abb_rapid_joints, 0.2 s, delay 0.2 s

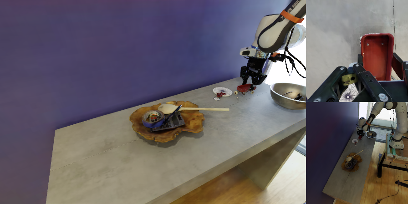R joints -8 28 1 -128 0 158 -84, 539 -70 46, 1 -1 -100, -98 21 -1, 50. Camera 146 739 442, 74 -39 -54, -49 -87 -4
MoveAbsJ [-8.0,28.5,0.7,-127.6,-0.4,157.8,-84.4], vmax, fine, tool0;
g_MoveTo 50.2;

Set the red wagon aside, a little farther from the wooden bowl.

MoveAbsJ [-8.8,26.4,1.6,-128.1,-0.1,155.5,-85.6], vmax, fine, tool0;
g_MoveTo 10.2;
